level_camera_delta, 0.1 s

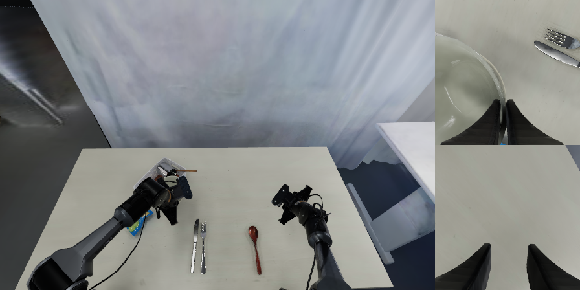R 303 780 400, 3 78 62, 61 -51 61, 30. L -138 744 367, 11 93 35, 39 28 -88, 3. Camera 955, 2 75 66, 100 -3 0

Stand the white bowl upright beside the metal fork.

R500500500500500500501 L527508468499504504497
